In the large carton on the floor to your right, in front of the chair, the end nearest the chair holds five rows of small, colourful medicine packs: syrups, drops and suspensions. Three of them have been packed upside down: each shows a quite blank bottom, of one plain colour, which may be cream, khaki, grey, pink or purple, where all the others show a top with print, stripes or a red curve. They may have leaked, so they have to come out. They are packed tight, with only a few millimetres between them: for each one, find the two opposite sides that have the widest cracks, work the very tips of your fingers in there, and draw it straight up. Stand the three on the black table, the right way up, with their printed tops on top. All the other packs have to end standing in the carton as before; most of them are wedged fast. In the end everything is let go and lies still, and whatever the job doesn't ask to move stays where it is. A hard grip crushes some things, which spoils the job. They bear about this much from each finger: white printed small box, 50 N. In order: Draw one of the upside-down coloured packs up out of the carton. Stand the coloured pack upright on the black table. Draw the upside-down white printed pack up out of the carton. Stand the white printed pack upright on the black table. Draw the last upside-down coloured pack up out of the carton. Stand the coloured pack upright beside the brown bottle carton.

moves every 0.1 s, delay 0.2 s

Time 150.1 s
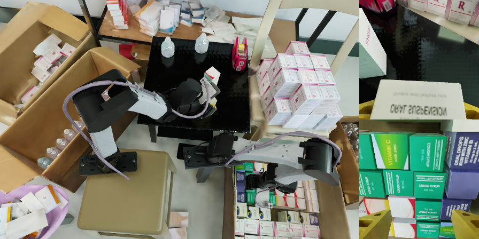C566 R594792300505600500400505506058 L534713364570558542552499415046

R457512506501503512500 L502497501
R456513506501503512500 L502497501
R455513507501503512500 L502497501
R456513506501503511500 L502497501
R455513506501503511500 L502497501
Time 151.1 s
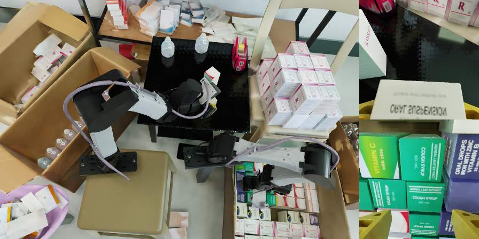C566 R593798300505600500400505506058 L534713364570558543553499415046

R456505508501503512500 L502498501
R455505508501503512500 L502498501
R455504508501503512500 L502498501
R455504508501503512500 L502498501
R455504508501503512500 L501498501
R456504508501503512500 L501498501
R456504508501503512500 L501498501
R455504508501503513500 L502498501
R455504508502503513500 L501498501
R455504508501503513500 L501498501
R456504508501503512500 L501498501
R456504508501503512500 L502498501
R455504508502503512500 L502498501
R455504508502503513500 L501498501
R455504508502503513500 L502497501
R455504508501503512500 L502497501
R456504508501503512500 L502497501
R454504509502503513500 L502497501
R455504508502503513500 L502497501
R455504508502503513500 L502497501
R456504508501503512500 L501498501
R456504508501503512500 L500501500
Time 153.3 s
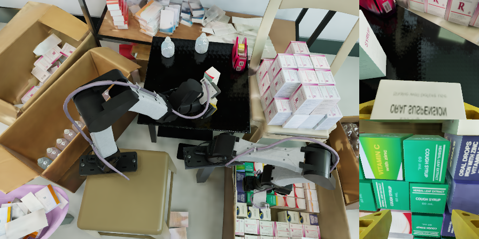C566 R594798300505600499400505506058 L534712364570558543553499415046

R454504509502503513500 L500503500
R454504508502503513500 L500505500
R455504508502503513500 L499507500
R455504508502503512500 L499507499
R456504508501503512500 L498508499
R455504509502504513500 L497510498
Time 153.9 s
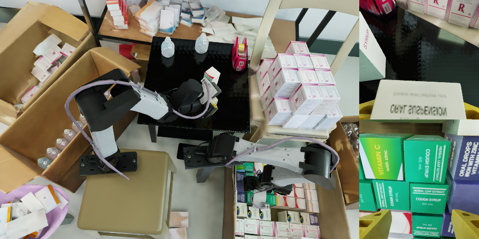C566 R594798300505600499400505506058 L535713365570557543553499415046

R454504509502504513500 L497511498
R455504509502504512500 L496512497
R455504509501503512500 L495514497
R454504509502503513500 L494516496499500503500
R455504509502504513500 L493518496499500504500
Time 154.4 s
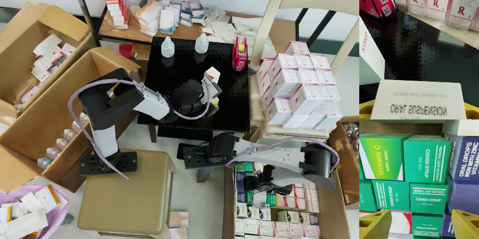C566 R594798300505600499400505506058 L536713365571555544553499415046

R454504509502504513500 L500500500500500500500
R455504509502503512500 L500500500
R455504509502503512500
R454504509502504513500
R454504509502504513500
